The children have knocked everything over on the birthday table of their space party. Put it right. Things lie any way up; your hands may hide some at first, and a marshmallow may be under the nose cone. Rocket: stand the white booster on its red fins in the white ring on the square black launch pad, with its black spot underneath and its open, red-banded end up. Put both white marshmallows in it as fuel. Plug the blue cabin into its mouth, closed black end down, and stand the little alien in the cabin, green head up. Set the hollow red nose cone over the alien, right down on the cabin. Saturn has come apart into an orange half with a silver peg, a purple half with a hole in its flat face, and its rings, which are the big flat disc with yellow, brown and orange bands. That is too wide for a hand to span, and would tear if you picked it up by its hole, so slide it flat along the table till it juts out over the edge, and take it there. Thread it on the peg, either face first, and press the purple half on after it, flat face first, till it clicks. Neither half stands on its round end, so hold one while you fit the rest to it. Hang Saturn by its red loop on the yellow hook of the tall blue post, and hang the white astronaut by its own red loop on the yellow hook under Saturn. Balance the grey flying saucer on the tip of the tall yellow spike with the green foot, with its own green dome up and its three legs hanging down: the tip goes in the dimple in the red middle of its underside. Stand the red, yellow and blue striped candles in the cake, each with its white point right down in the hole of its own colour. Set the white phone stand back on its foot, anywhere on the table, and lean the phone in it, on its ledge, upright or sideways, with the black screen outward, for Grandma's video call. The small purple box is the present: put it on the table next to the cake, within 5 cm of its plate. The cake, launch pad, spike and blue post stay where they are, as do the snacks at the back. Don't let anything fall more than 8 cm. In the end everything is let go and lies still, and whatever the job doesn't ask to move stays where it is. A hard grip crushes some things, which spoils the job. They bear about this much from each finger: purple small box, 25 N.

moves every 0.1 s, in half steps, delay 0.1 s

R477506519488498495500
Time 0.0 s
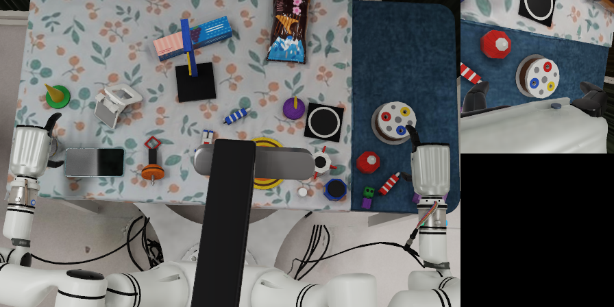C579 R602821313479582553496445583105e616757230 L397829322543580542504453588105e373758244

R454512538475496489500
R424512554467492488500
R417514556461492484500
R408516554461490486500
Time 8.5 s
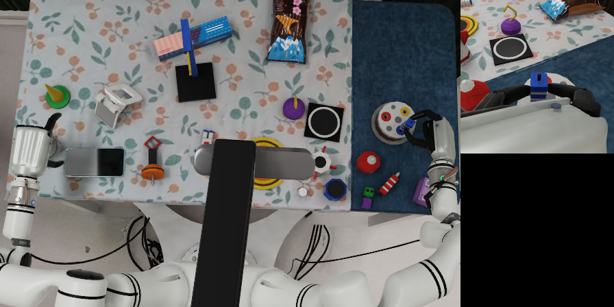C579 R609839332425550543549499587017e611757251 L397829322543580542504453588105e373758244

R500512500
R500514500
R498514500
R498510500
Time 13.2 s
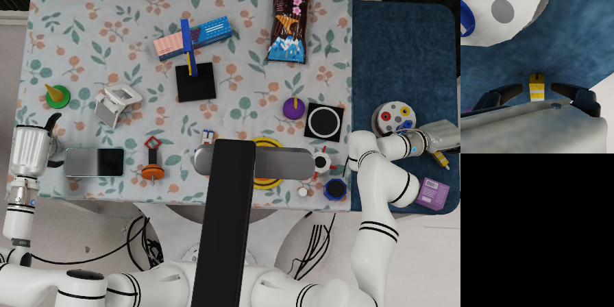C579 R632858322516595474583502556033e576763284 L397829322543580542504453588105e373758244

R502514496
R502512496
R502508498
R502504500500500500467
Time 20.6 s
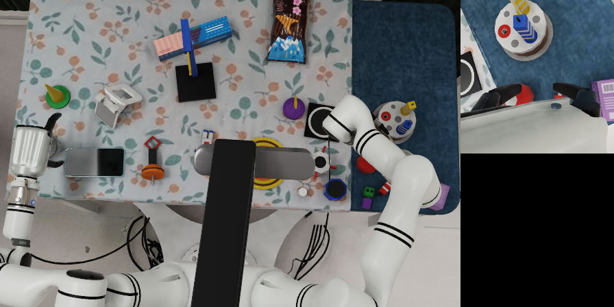C579 R604836307506590544584520449037e584751282 L397829322543580542504453588105e373758244

R487562433478518509500
R490554452484512507500
R495540476492506502500
R498528492
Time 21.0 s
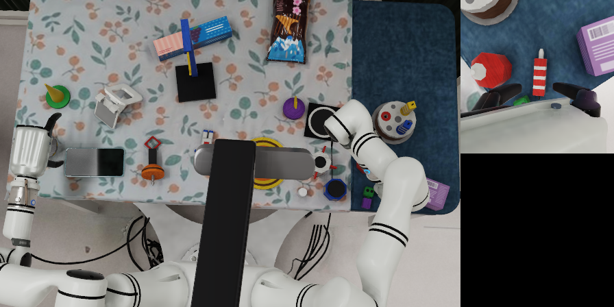C579 R601848295506595531576516437037e582760282 L397829322543580542504453588105e373758244

R500514500
R500504500
hold
hold
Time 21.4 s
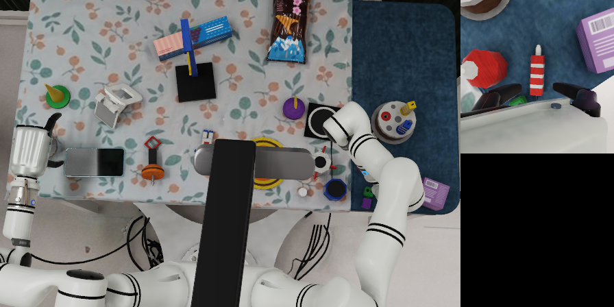C579 R601850295506595530576515436037e581763282 L397829322543580542504453588105e373758244

R500512504
R502524508
R501530512
R501526512
R500522508
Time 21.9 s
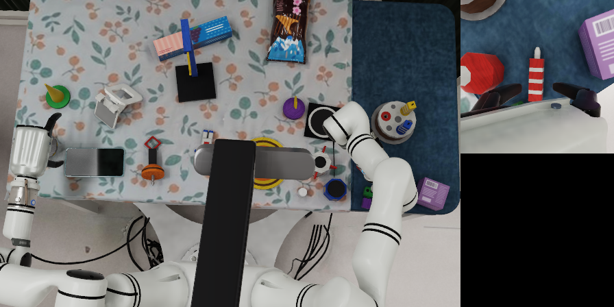C579 R602855296506595530575515436037e579766282 L397829322543580542504453588105e373758244

R500516506
R498514506
R498512506
R498514506
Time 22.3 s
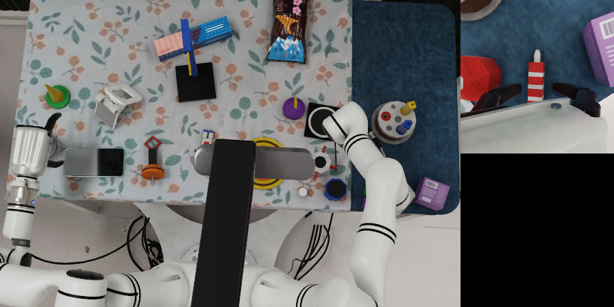C579 R602858297506595530575515436037e576769283 L397829322543580542504453588105e373758244

R498512506
R498510504
R500508504
R500504504498500500466
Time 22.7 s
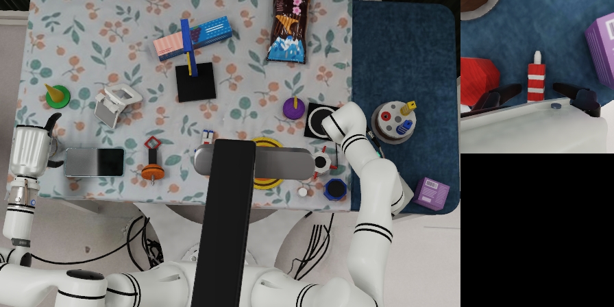C579 R602860297506595530575515436037e574771283 L397829322543580542504453588105e373758244

R498502504500500500466
R498500502500500500487
R498500500500500500487
R498498500500500500487
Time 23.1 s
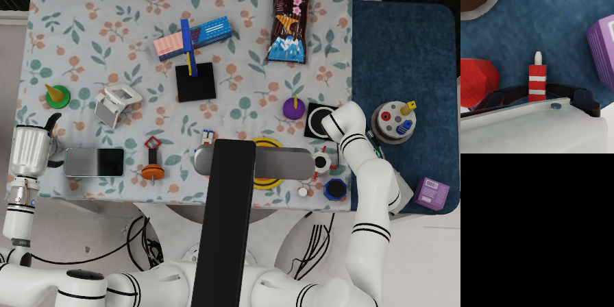C579 R602861298506595529575515436017e573772283 L397829322543580542504453588105e373758244

R498500500
hold
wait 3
R500482504500498502490
R500464506
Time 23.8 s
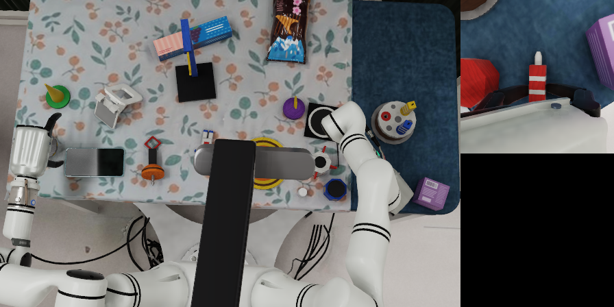C579 R602860298506595529576515436017e573771283 L397829322543580542504453588105e373758244

R503444516498488504490
R501436526496476508490
R504432544496462510490
R505430556497452512490
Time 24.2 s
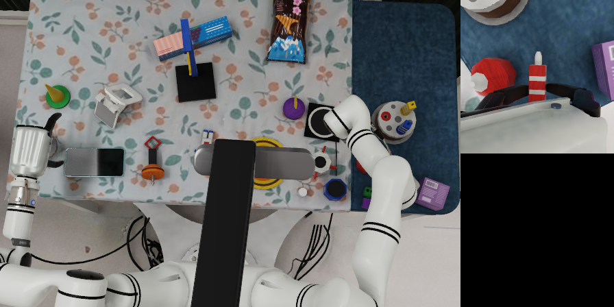C579 R602850302497596527583517446017e579762283 L397829322543580542504453588105e373758244

R503436560497446512490
R503440560495446512490
R503448556494444508490
R503450554494444506490
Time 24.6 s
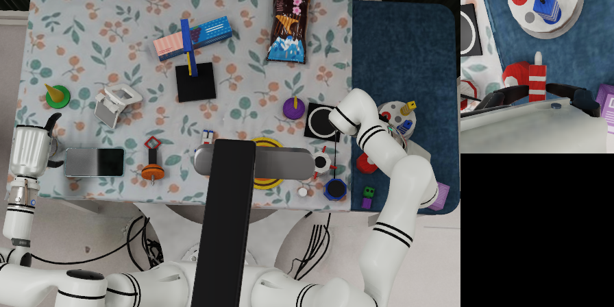C579 R602838313480596517595524480017e584751282 L397829322543580542504453588105e373758244

R500456550492442502490
R502458552494442500490
R500462546492442496490
R502464544492444494490
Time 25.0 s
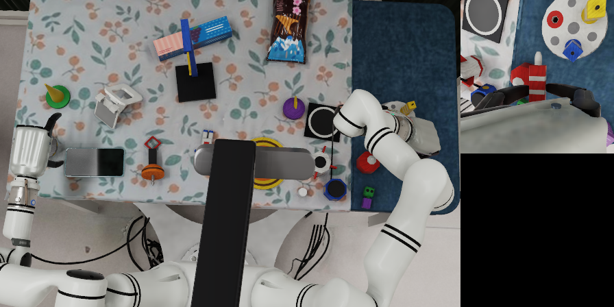C579 R602829322474597499595525519017e587742280 L397829322543580542504453588105e373758244

R502470540492444490490
R502472540493444488490
R502476536491444484490
R502480534491444482490
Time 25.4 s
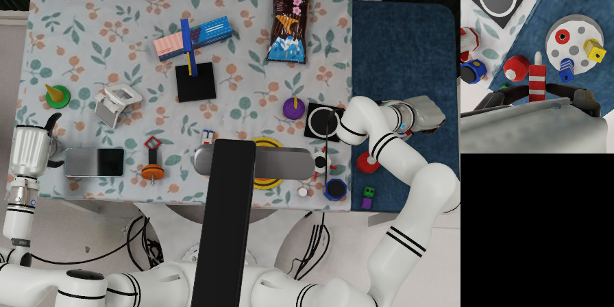C579 R602823331487598482578521558017e589737277 L397829322543580542504453588105e373758244

R501484530491446478490
R501486528493446476490
R501490524493448472490
R501494522495448470490
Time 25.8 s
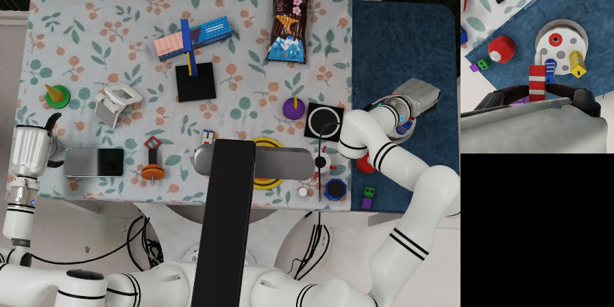C579 R602820337512596476554514583017e590734276 L397829322543580542504453588105e373758244

R499500518495450468490
R499502518494450466490
R499506514496452464490
R498512510498454462490
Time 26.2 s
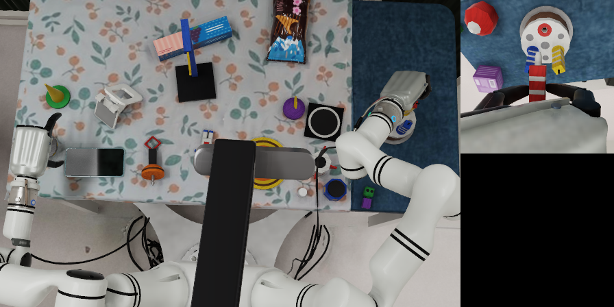C579 R601819341543589483524507597017e591736276 L397829322543580542504453588105e373758244

R498516508500456458490
R498518508500458456490
R496522504502460456490
R496524502504460454490
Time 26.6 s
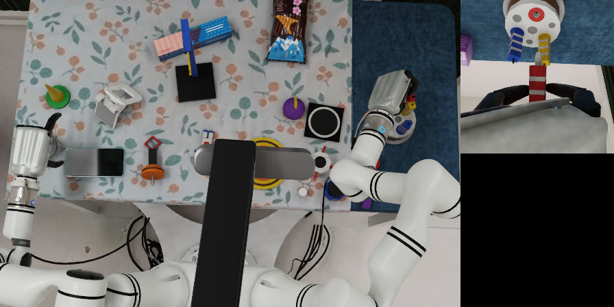C579 R601822343567574498499503600017e590743278 L397829322543580542504453588105e373758244

R498530498506462452490
R496534496510466451490
R496544492510470455490
R494550490510472457490
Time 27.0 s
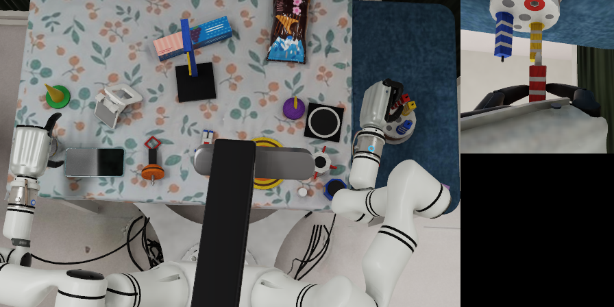C579 R601827343586547521475503597017e588758279 L397829322543580542504453588105e373758244

R496550490508480468490
R494550490507486478490
R496538494503492488490
R498530494
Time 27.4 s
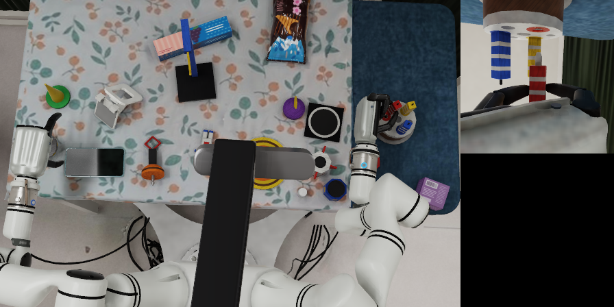C579 R601836342590527534464504593017e584775276 L397829322543580542504453588105e373758244

R500514498
R500506498
hold
hold
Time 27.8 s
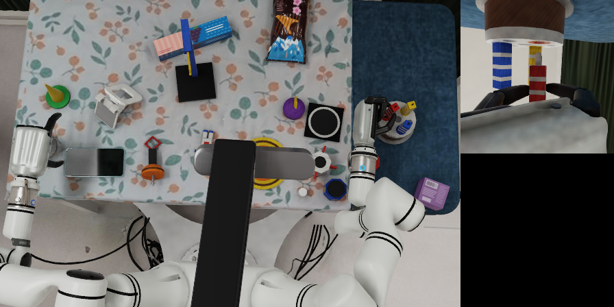C579 R600839342590526535463504593017e583779274 L397829322543580542504453588105e373758244

R500508498
R500512498
R500518498
R500518498
R500516498
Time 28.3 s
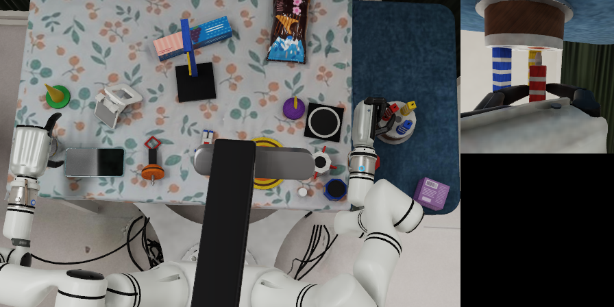C579 R600841342590526535463504593017e583780274 L397829322543580542504453588105e373758244

R500516498
R500516498
R500516498
R500512498
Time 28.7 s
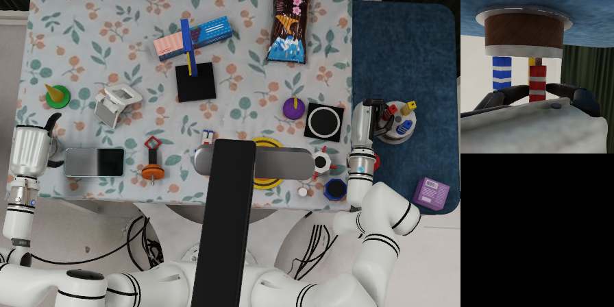C579 R600843342590526535463504593017e582782273 L397829322543580542504453588105e373758244

R500510498
R500506498
R500504498
hold
